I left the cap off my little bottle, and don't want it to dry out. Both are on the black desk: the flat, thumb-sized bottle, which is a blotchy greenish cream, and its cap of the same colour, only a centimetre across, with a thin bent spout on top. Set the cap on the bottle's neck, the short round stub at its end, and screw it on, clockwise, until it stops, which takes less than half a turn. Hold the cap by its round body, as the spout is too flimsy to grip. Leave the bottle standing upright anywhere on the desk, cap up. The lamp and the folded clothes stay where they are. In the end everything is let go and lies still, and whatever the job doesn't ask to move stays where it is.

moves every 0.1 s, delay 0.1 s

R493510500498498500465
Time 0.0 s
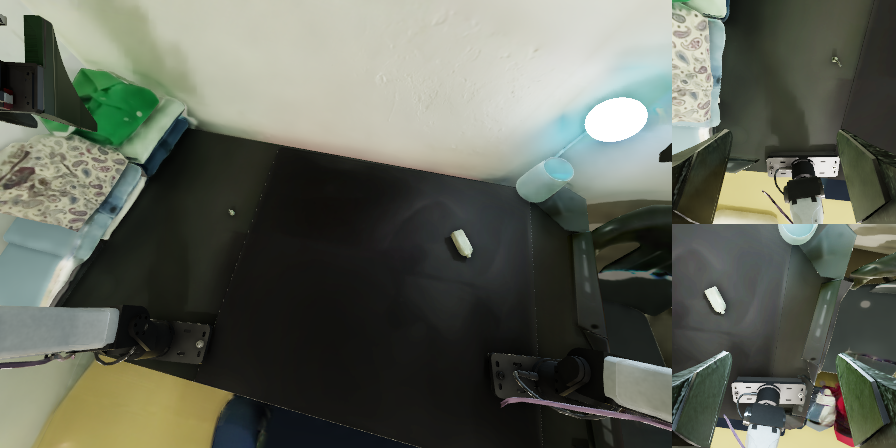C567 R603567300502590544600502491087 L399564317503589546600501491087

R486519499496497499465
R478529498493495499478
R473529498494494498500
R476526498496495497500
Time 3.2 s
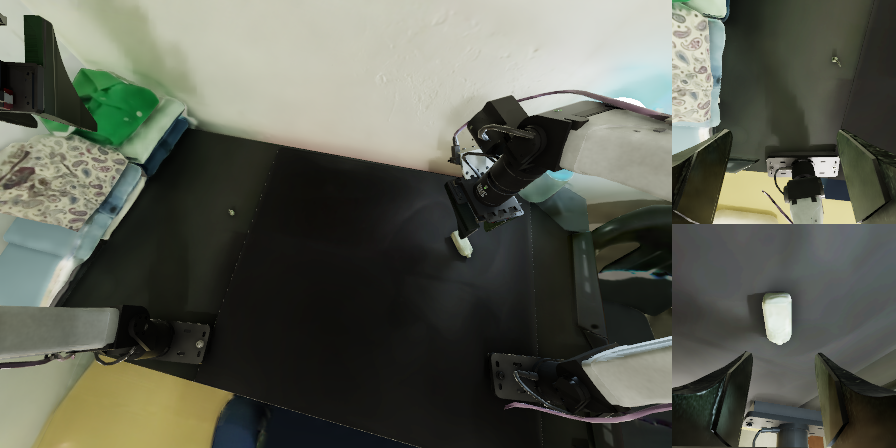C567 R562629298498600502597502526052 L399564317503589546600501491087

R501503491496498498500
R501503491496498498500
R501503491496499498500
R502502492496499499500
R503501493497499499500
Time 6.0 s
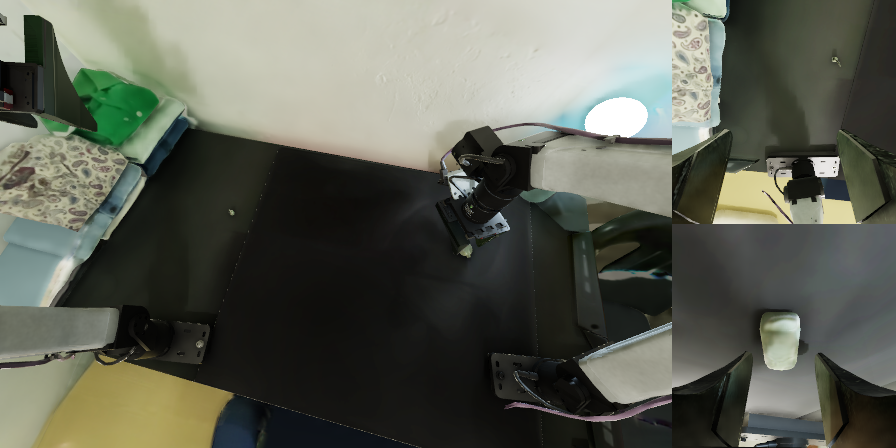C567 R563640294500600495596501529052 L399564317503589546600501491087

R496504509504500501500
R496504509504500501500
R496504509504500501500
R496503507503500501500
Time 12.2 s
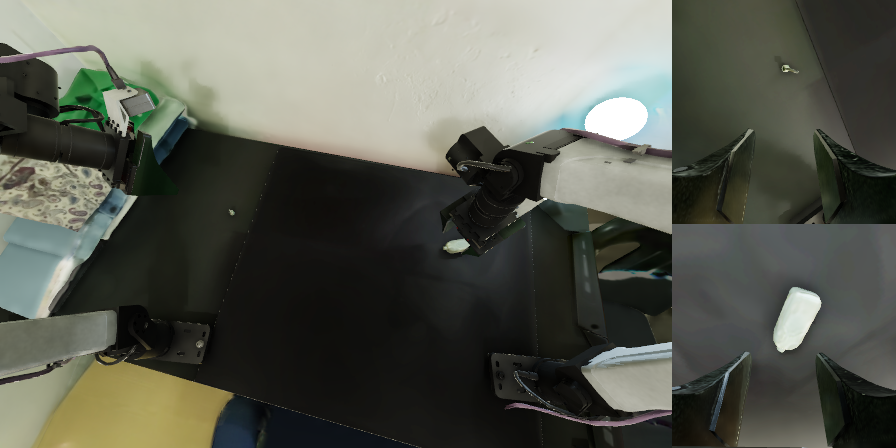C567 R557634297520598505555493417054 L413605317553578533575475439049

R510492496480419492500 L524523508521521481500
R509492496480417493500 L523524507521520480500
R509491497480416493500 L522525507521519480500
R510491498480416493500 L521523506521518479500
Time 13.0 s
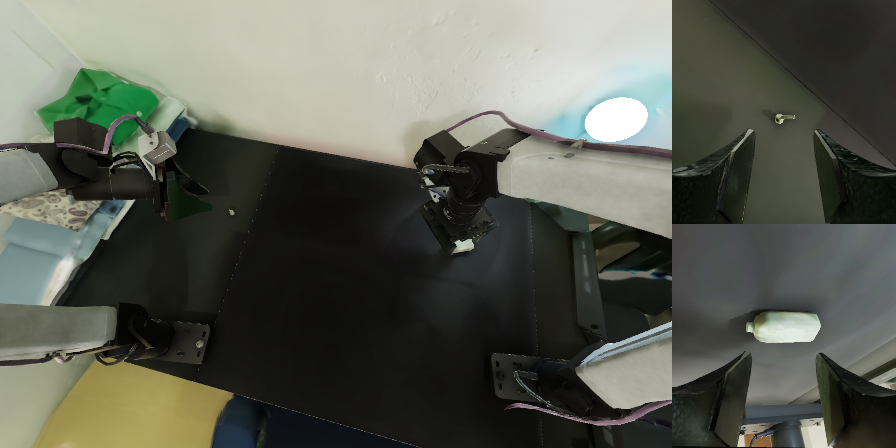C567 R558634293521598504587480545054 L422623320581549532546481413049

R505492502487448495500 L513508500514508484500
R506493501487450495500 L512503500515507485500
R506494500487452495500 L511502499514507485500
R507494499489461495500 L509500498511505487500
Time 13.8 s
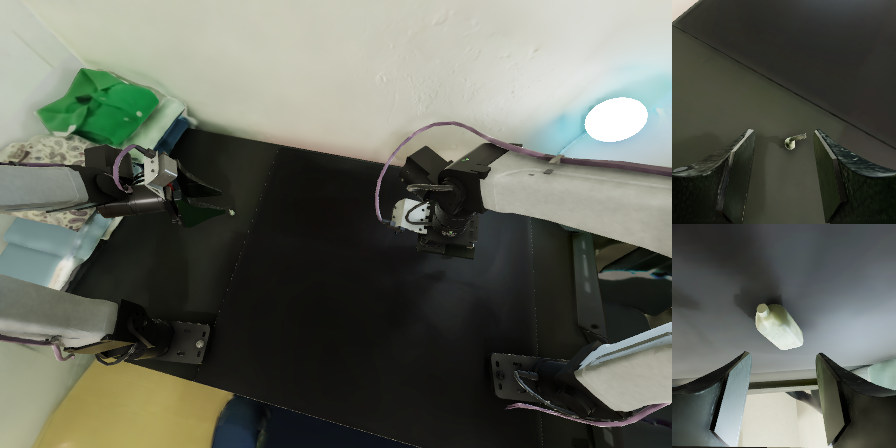C567 R560635293523597502519494598054 L426630322591527531533494406049

R502488502493467499500 L507497495508503488500
R502487502496476500500 L506496496506503489500
R502487501498484500500 L506496495503502490500
R501487501500491501500 L505494494501501492500
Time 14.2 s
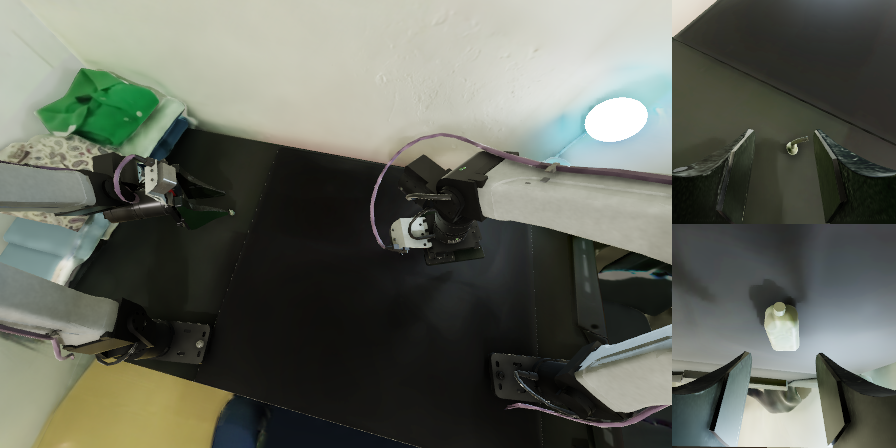C567 R561635293524597500492502600054 L427631322593521530531500405049

R501488501500494501500 L504493494500501492500
R501488500501496501500 L504494493499500493500
R501488500 L504494493498500492500
R501490499 L504496493497500493500
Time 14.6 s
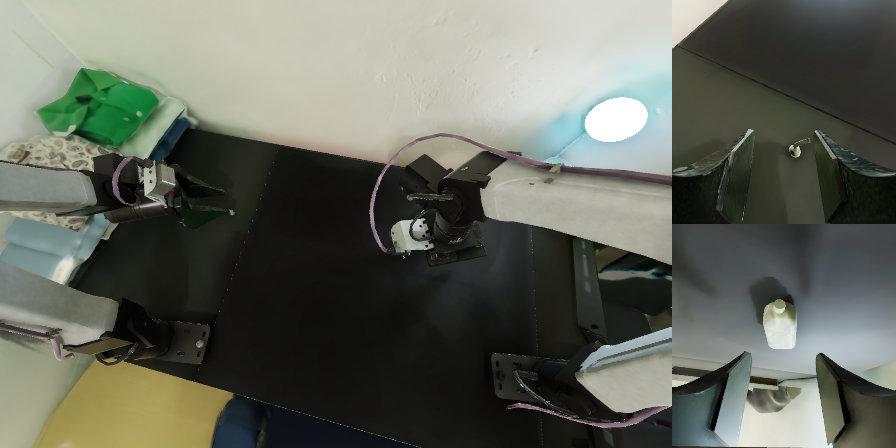C567 R561634293524597502486502599054 L427630322594518530530502405049

R502494498 L503496496498500495500
R503498497 L502498497498500497500
R503500497 L501501497497500498500
R502500498 L500501498
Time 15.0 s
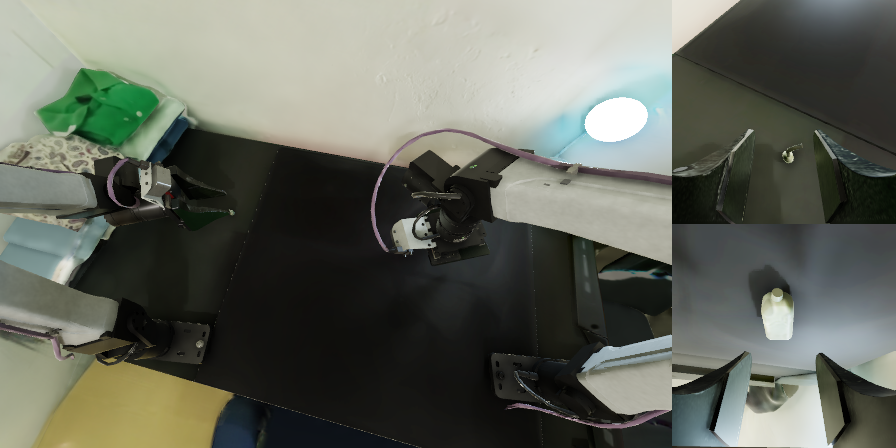C567 R561632294523597503485500599054 L428629321594514530530500405049

L500502498
hold
hold
hold
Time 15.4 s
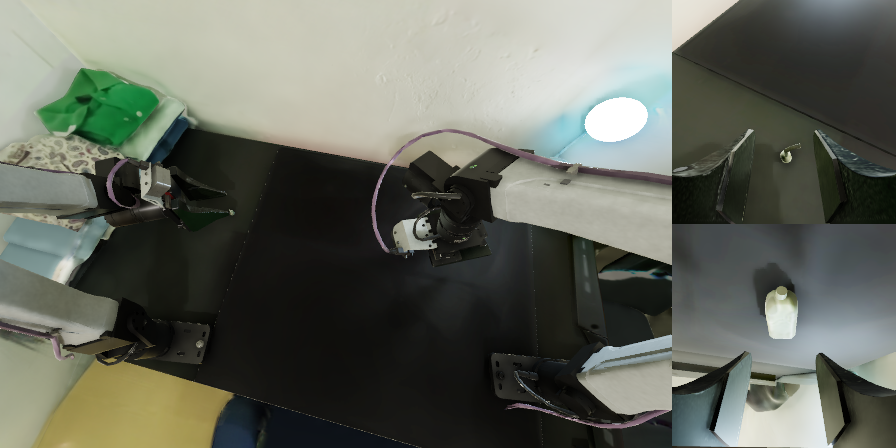C567 R562632293523597502485501599054 L428629321595513530530499405049

hold
hold
hold
hold
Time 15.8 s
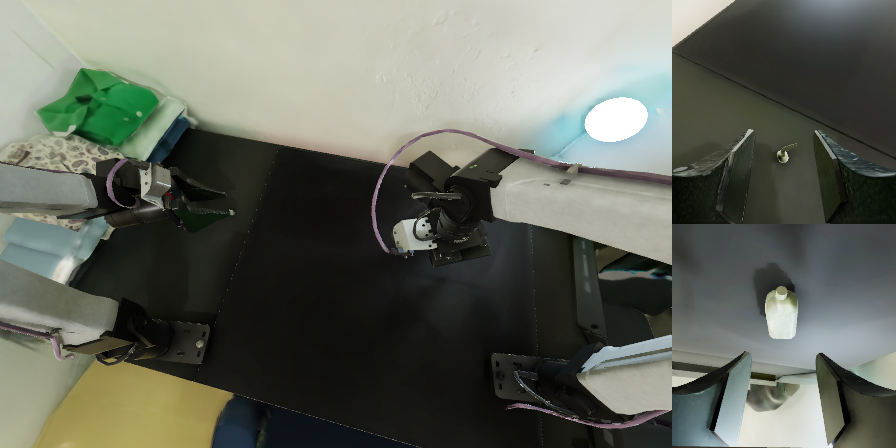C567 R562632293523597502485501599054 L428629320595513530530497405049

L499500502
R502503500 L499502502
R503506500 L499504501
R504508500 L498506502
R503509502 L498506502
R501510505502499501500 L497507502503499502500
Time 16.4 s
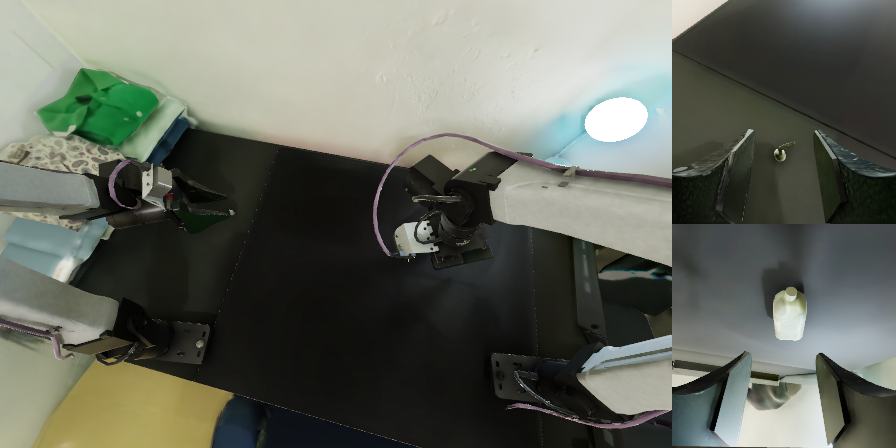C567 R563633291525597501485503599054 L428631320595513529530495405049

R500511507 L497506502503499502500
R500512508502499502500 L498507502503499502500
R500512509502500502500 L498509501503499502500
R499513509 L499510500
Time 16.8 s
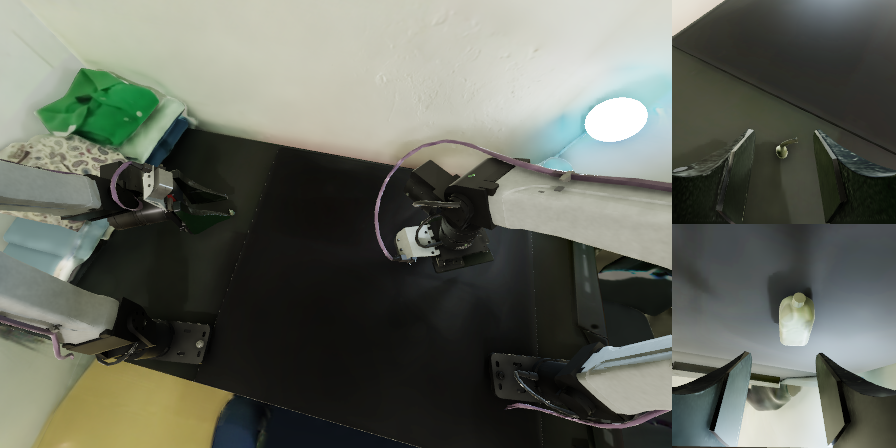C567 R564635291525597501484504599054 L428632320594513530531496405049

R500515508 L498510501
R501516508 L498510502
R502517508 L498510502
R502517508 L499509502503500502500
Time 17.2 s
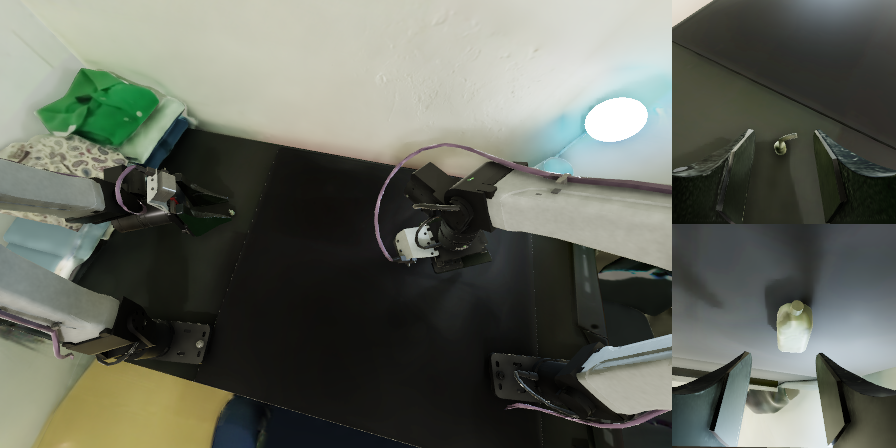C567 R564636291524597501483503599054 L428634320594513530531495405049

R502518508 L499509501503500502500
R502517507 L499509501503500502500
R501514508 L499508501503500502500
R501511508 L499507502504500502500
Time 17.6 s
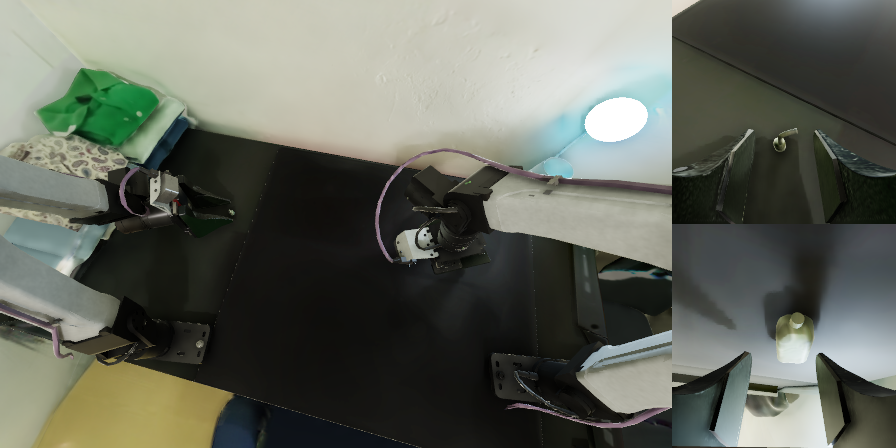C567 R564639291524597501483503599054 L428637319594514530531494405049

R500510508 L499507502504500502500
R501509507 L498506502504500502500
R501509506 L499506502504500502500
R501509506 L499505502505500502500
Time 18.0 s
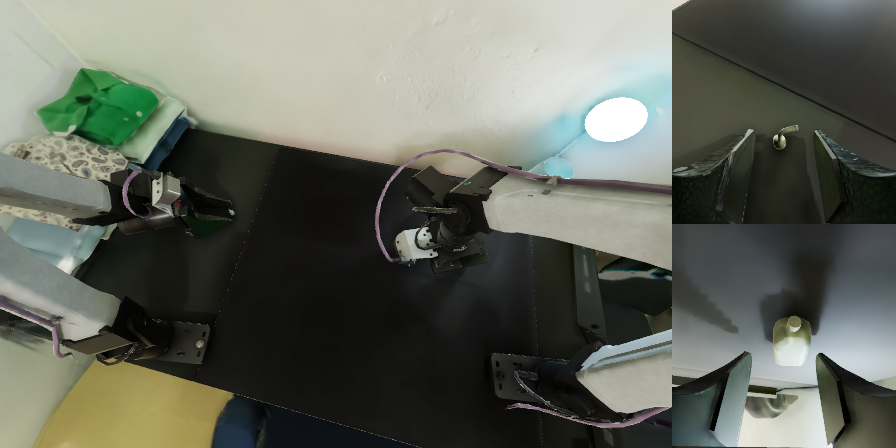C567 R564640292524597502483502599054 L428638319594514530531493405049

R501508505 L499505502505500503500
R500505503 L499506501504500502500
R499502502 L499506501503500502500
L499507500503500502500
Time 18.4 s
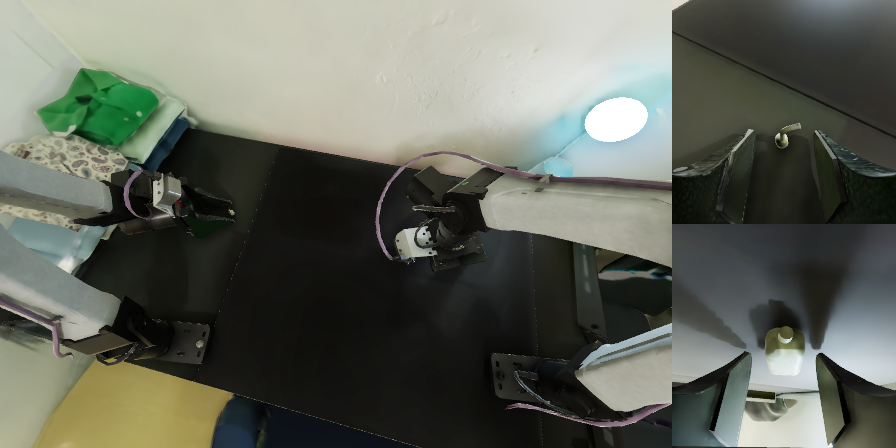C567 R565642293524597502484502599054 L428639320594514530531494405049

L499506501504500502500
L499506501504500502500
L499507501504500503500
L498508501503500503500
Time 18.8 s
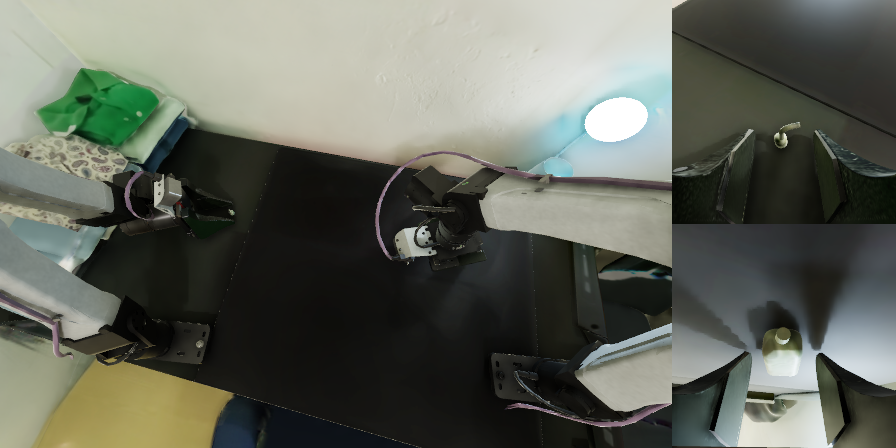C567 R564642293523597502484501599054 L428639320595512530531494405049

L498508501503500503500
L498508500503500503500
L500500500500500500500
hold
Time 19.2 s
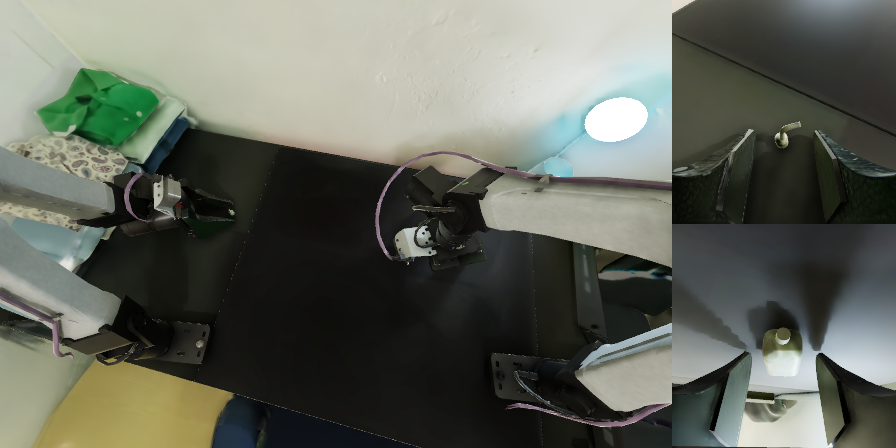C567 R564642293523597502484502599054 L428639320595511530531495405048

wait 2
L499500501
L498499502
L498499502
L498500502
L498501500
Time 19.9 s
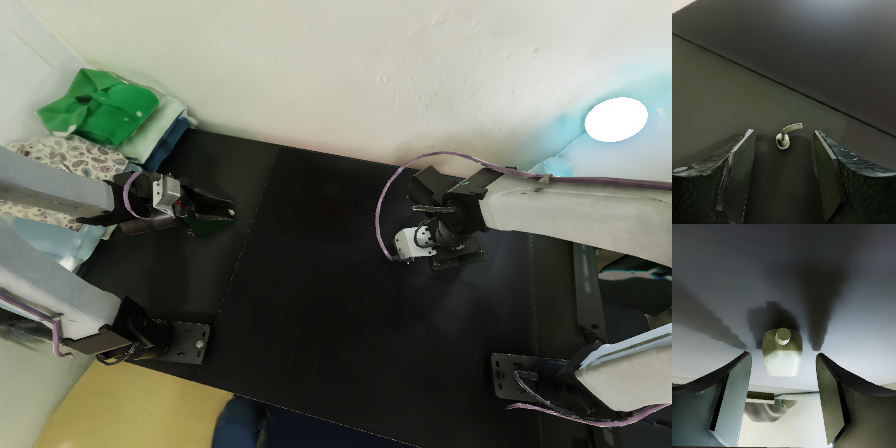C567 R564642293523597502484502599054 L428639320595511530531494405048

hold
L498501501
L499501502
L499501501
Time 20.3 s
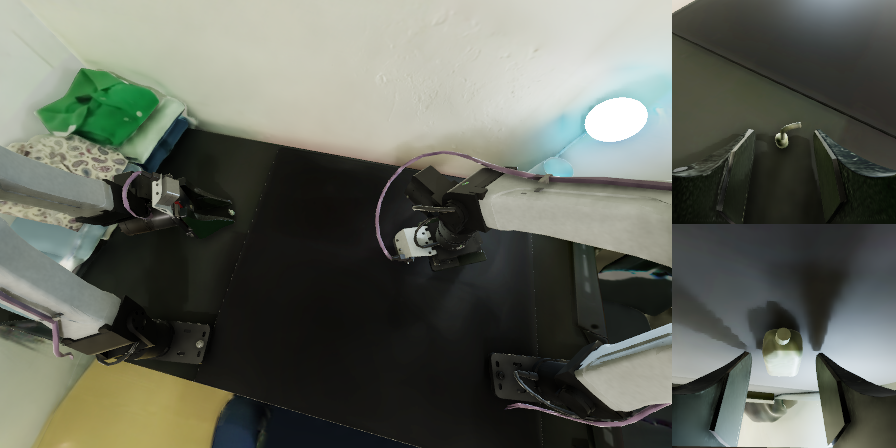C567 R564642293523597502484502599054 L428639320595511530531494405048

hold
hold
hold
R500500500500500500460 L499502500501500500460
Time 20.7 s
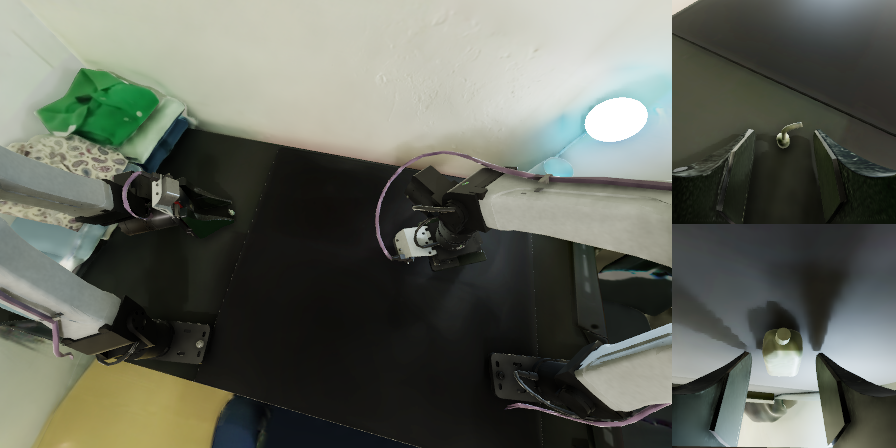C567 R564642293523597502484502599054 L428639320595511530531495405048

R500500500500500500460 L499502500500500500460
R500500500500500500462 L500501500500500500469
R500500500500500500475 L500500500500500500489
R500500500500500500475 L500500500500500500490
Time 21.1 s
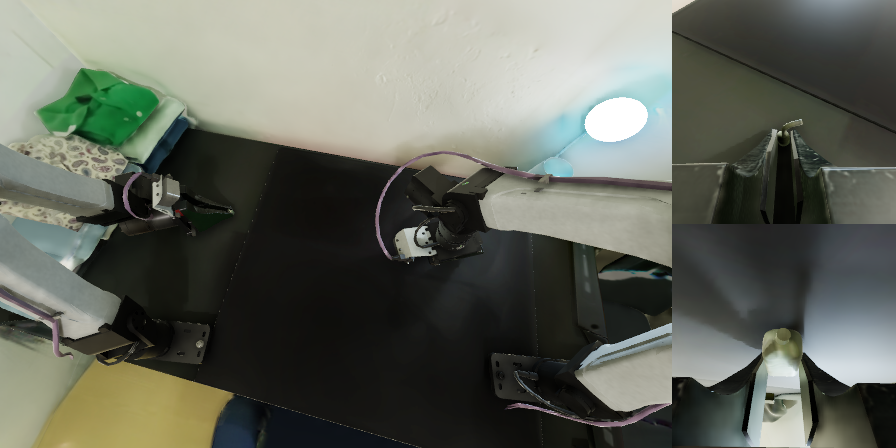C567 R564642293523597502484502599026 L427639320595511530531495405011

R500500500500500500475 L500499500500500500490
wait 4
R500491500499499504490 L500490500500499503490
R500482500498498509490 L500481500500499506490
R494472497496497516490 L506467499499497510490
R487462495495496524490 L511457500500496513490
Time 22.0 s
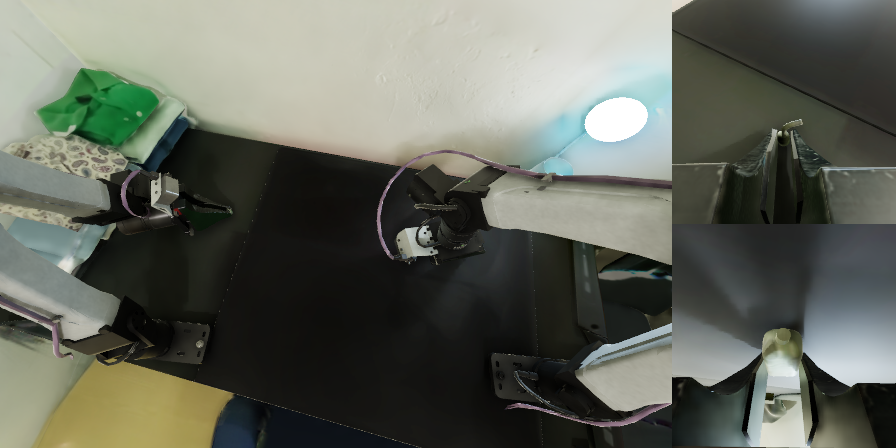C567 R565641293522598501483503599026 L427636320594514531532495405011

R475467490495494527490 L525463498498495513490
R465476486494493528490 L532473502496493511490
R466486486494494523490 L527487503495492508490
R464490485494494524490 L527490506495489506490
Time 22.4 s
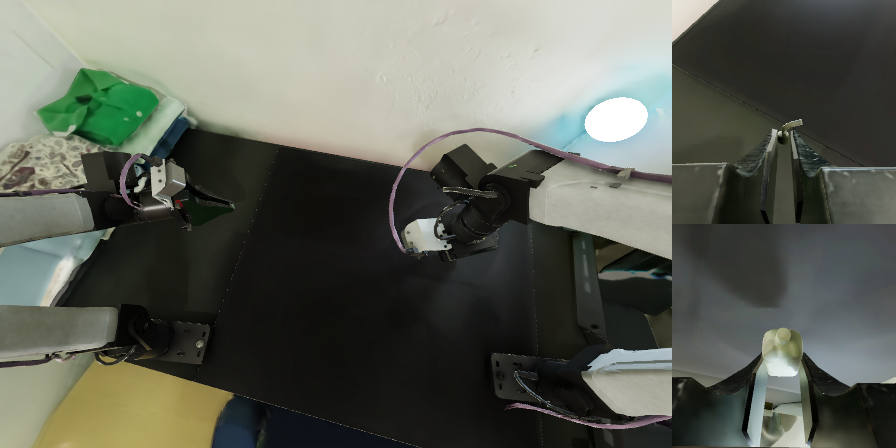C567 R561634291502600498480503598026 L436625316592527530532498405011

R462490484495495526490 L529486507498487507490
R464489486496495524490 L527485507501489505490
R461489485497495525490 L527481505503488504490
R457490487497494527490 L527481503503486503490
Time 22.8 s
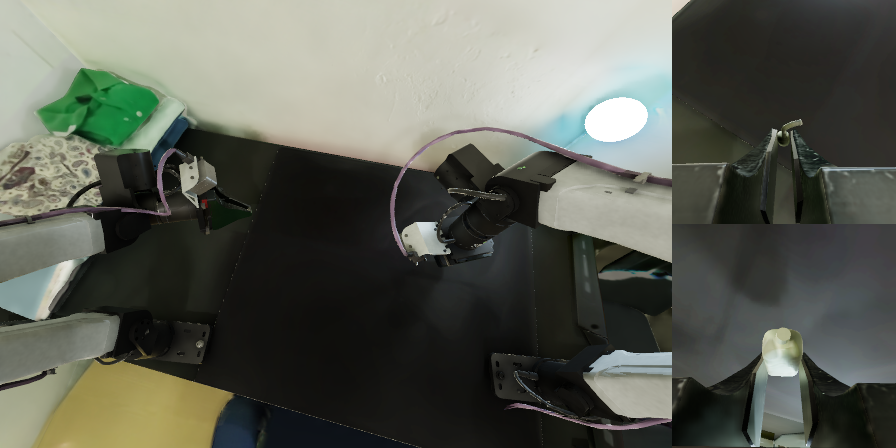C567 R555634287486599490477506597026 L445623314588536532536494407011

R460490488499495526490 L524483500504487503490
R456488489499495528490 L526481497505486501490
R453486489499494530490 L525481497505484500490
R456486492500494527490 L522482497506486499490
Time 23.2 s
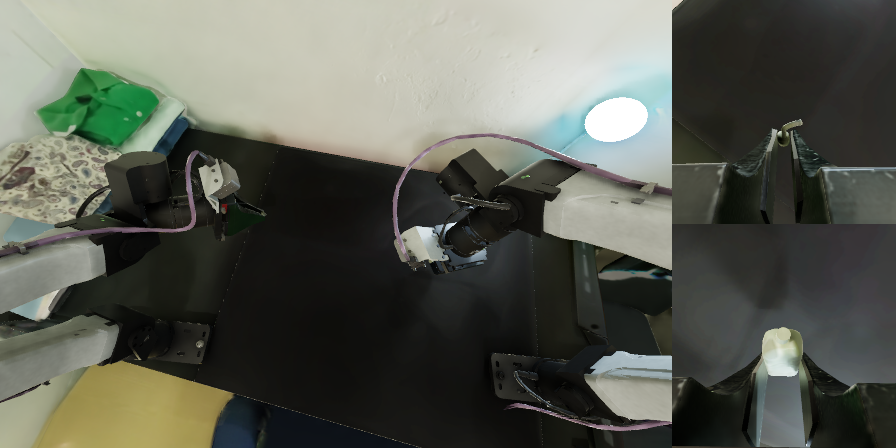C567 R548634282471594484474508596026 L454621308583542536542495409011

R454485491500494528490 L523479497507485498490
R452484490500494530490 L524478497506483497490
R456484491500495528490 L522480497506485496490
R454482491500495530490 L522479494506484495490
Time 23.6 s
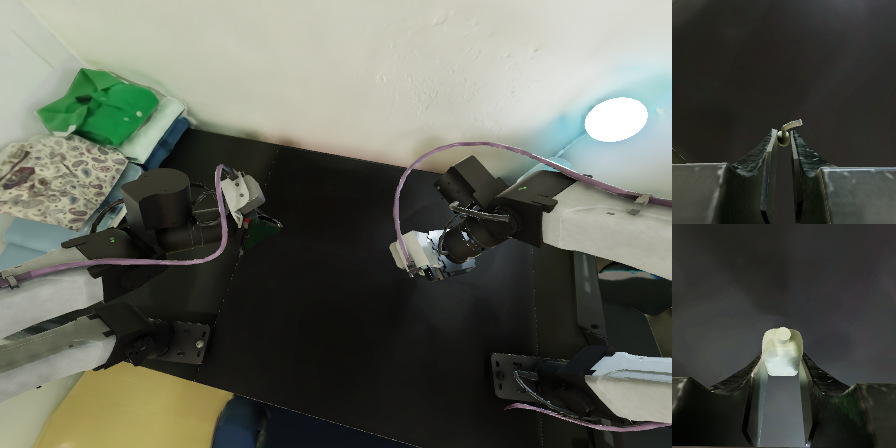C567 R539634278455587479470507595026 L464619301580545540546497411011

R451481491500495531490 L521478493507481494490
R455480491500495529490 L520477493507483493490
R453478491499496530490 L518475491507482491490
R452477490498496532490 L517474491508479490490
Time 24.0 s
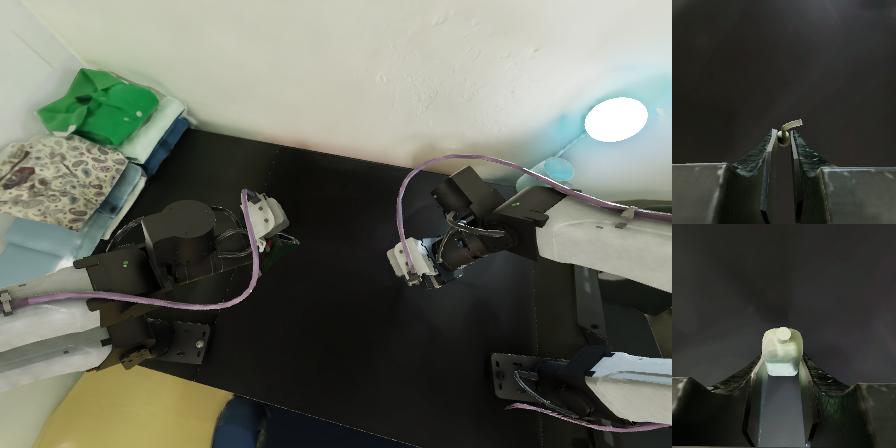C567 R531635274442577475465505594026 L471618293576546545551500414011

R456477491499496529490 L516473492508481489490
R454476490498495530490 L517471490508480487490
R452475490498495532490 L517469491509477486490
R457477491498495529490 L518469491508480486490
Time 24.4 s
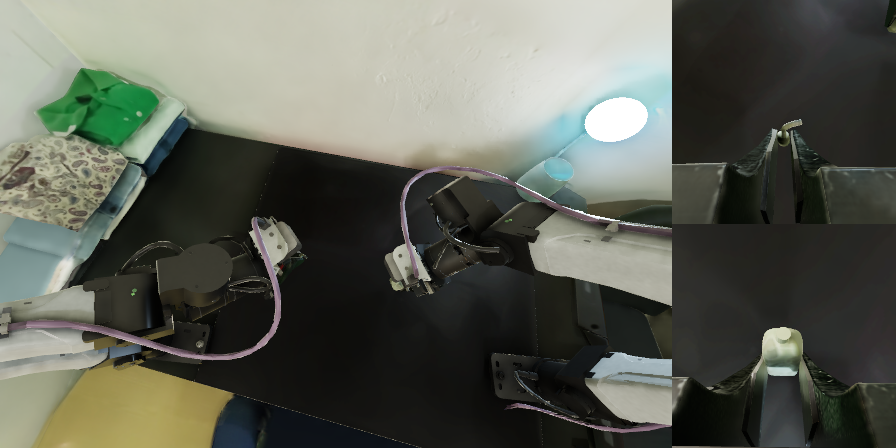C567 R523634270429565471463501593026 L475617284571545554558505419011

R457478489497495530490 L522466489508479484490
R455477488496494531490 L523463489508477482490
R460478488497494528490 L522466489507480482490
R459475488497493530490 L521470488507480482490
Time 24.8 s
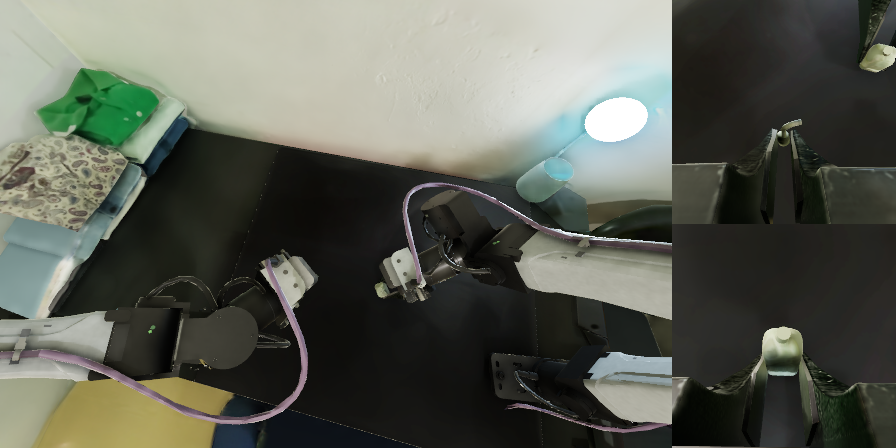C567 R514634266419549468463498593026 L481615274567540563565510425011

R459471490499493531490 L518472491507480482490
R462472489499493529490 L519474488507482482490
R467470491500493527490 L517475489506485482490
R472467494502493525490 L514476493506485483490
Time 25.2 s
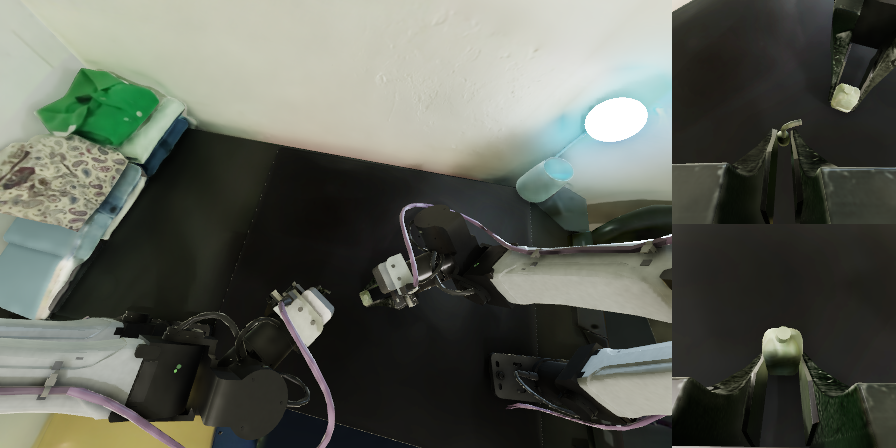C567 R506635263412533465462498593026 L485614268561533572572514432011

R477467494503493522490 L514477494505487483490
R482470493504493519490 L514478494504488484490
R486473492504493516490 L511479497503490484490
R491477492503494513490 L510480497502491485490
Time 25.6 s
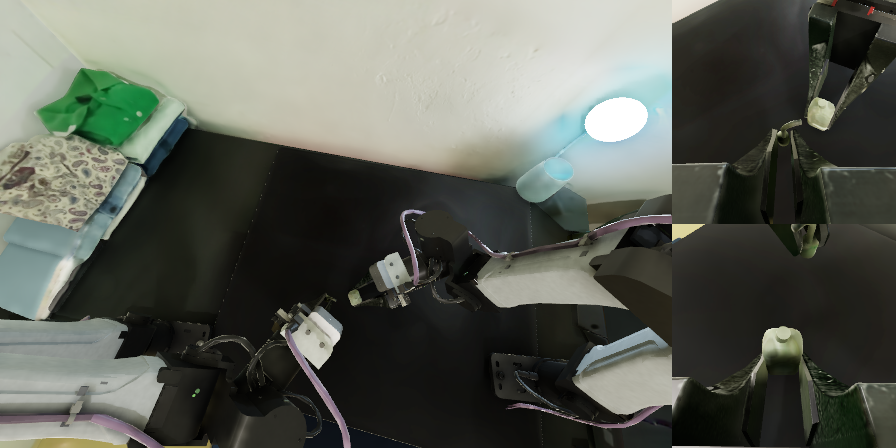C567 R500632263409522465463494593026 L488614265558527577577515438011

R493479492503494511490 L509482496502492486490
R495481492503494509490 L511482494502492486490
R496483492503493508490 L511484493502492487490
R497484492503493508490 L509484495502493487490
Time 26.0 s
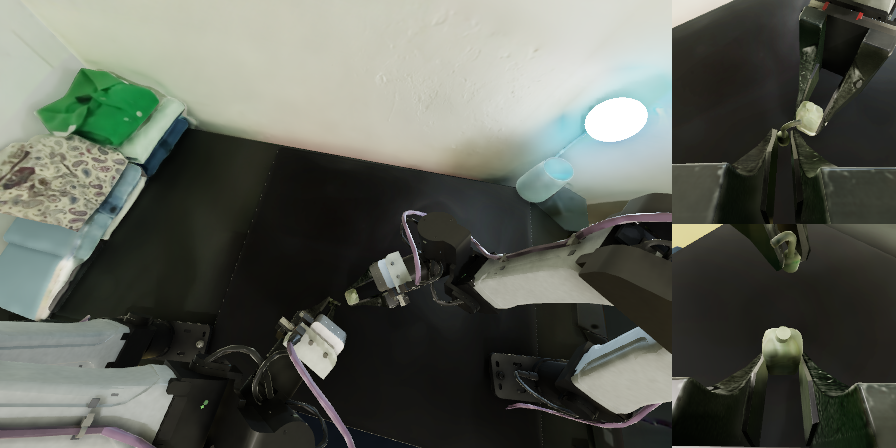C567 R499631263408519465463492593026 L490613263556523579579514440011

R497484492503494508490 L505485498501494489490
R496485494504495507490 L503486500501494490490
R497488496503496506490 L503486501501494490490
R498492499503498504490 L503486501501495490490
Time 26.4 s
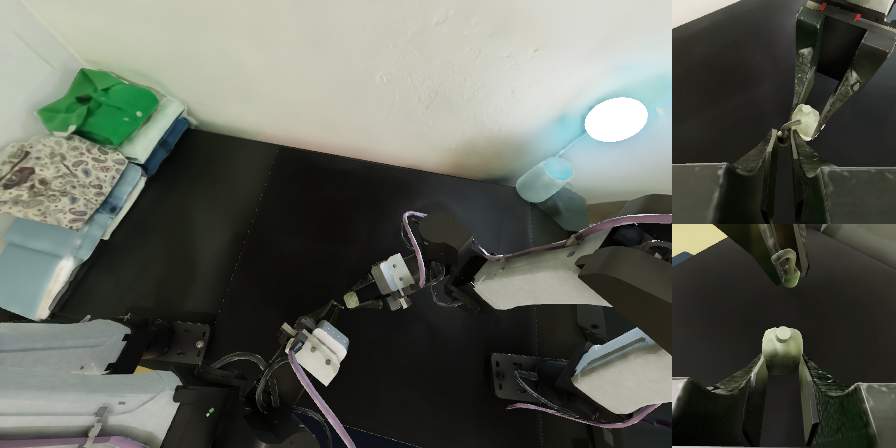C567 R498629261409516461459490591026 L491613262555522580580513441011

R499494501502499503490 L503487500501495491490
R499497502 L504488500500496491490
R500498502 L504490499500497492490
R500499502 L503494500500498495490
